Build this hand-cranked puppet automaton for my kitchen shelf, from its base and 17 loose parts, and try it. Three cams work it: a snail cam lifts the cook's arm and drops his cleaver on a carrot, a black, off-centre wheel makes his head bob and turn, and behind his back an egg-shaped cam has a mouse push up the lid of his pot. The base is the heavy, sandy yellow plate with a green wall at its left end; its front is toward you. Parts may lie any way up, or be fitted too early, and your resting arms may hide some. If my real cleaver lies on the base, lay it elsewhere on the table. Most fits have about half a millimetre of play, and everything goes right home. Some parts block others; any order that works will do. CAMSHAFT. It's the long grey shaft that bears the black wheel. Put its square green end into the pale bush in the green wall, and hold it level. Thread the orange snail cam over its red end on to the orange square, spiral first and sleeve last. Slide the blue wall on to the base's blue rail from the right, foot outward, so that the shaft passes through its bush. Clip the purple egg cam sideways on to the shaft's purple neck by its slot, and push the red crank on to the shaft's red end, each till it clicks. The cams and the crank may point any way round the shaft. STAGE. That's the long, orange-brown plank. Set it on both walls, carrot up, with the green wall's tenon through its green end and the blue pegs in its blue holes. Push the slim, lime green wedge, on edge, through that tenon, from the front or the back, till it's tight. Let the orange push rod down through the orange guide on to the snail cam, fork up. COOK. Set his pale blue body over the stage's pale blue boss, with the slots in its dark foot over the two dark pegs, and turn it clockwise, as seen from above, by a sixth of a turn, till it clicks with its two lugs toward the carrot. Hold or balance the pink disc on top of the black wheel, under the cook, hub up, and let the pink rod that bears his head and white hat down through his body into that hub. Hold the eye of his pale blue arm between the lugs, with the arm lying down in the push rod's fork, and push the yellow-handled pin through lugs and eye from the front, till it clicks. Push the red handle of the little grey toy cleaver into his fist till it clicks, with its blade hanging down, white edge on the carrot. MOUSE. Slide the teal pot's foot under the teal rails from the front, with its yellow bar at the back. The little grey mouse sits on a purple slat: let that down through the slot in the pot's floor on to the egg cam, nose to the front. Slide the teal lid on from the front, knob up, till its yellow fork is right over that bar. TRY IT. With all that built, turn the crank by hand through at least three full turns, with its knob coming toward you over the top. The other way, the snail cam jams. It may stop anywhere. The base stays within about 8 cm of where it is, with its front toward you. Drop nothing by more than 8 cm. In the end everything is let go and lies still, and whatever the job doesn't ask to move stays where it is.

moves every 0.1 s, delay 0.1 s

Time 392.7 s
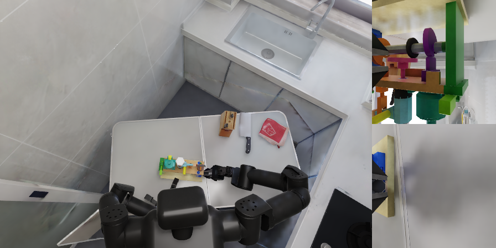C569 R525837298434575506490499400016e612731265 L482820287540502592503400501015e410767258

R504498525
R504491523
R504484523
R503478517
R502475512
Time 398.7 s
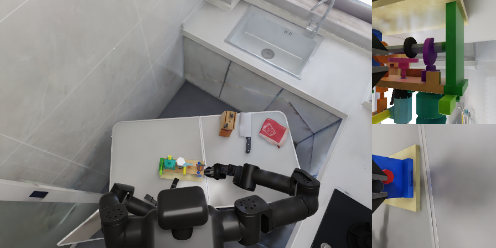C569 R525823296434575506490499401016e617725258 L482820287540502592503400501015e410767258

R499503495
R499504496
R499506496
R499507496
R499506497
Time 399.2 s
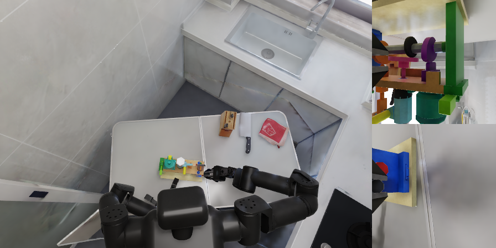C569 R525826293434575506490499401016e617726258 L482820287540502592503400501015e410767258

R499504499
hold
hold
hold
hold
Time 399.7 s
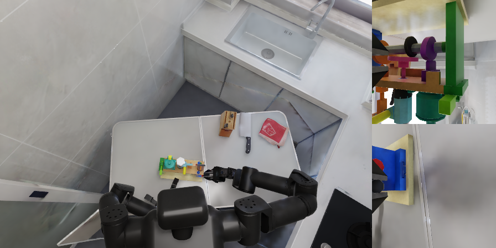C569 R525827293434575506490499401016e616727258 L482820287540502592503400501015e410767258

R499500501500500500525
R499500501500500500525
R500500500500500500518
hold
hold
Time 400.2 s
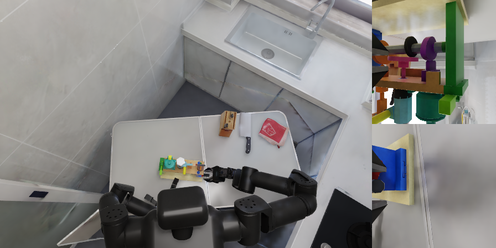C569 R524827293434575506490499400039e617727258 L482820287540502592503400501015e410767258

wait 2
R501499500
R502498500
R508492499
R512485499
R520476499
R524469498
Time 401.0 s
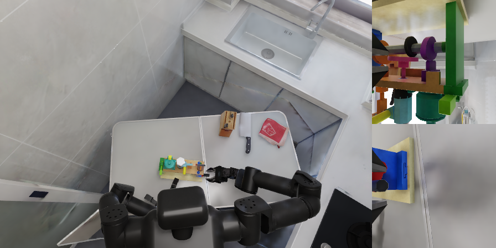C569 R530822292434575506490499400039e619721254 L482820287540502592503400501015e410767258

R528466499
R528466499
R517479500
R505492500
R497498499
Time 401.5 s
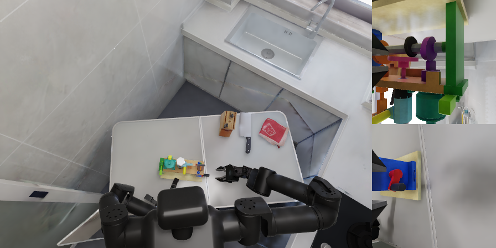C569 R540810292435575506490499401039e623709247 L482820287540502592503400501015e410767258

hold
hold
hold
hold
hold
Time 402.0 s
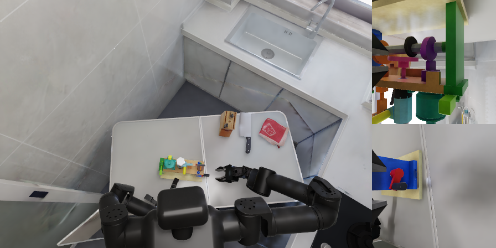C569 R540810291435575506490499401039e623709247 L482820287540502592503400501015e410767258

hold
hold
hold
hold
hold
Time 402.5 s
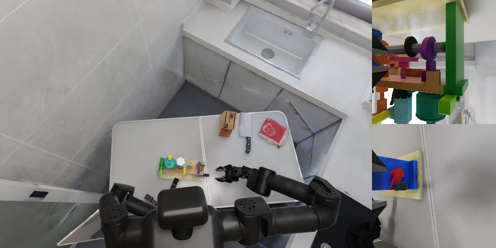C569 R540810292434575506490499401039e623709247 L482820287540502592503400501015e410767258

hold
hold
hold
hold
hold
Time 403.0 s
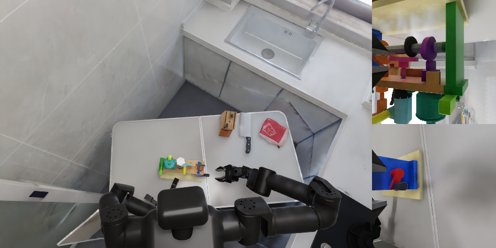C569 R540810292434575506490499401039e623709247 L482820287540502592503400501015e410767258

done
